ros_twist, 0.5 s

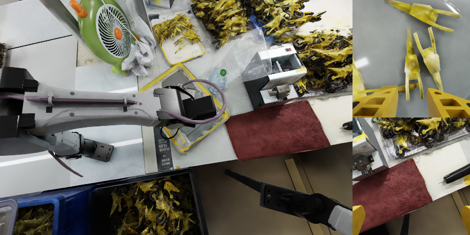R 280 -443 303, 47 -1 -88, 0 -100 1, 94. L 220 38 43, 32 -3 -95, 1 -100 3, 27. Camera 78 2 540, 24 13 -96, 23 -97 -7

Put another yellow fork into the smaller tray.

right_twist: {linear: {x: 0.000, y: 0.000, z: 0.000}, angular: {x: 0.00, y: 0.00, z: 0.00}}
right_gripper: {position: 0.094}
left_twist: {linear: {x: 0.004, y: -0.001, z: -0.024}, angular: {x: 0.03, y: 0.03, z: 0.00}}
left_gripper: {position: 0.026}
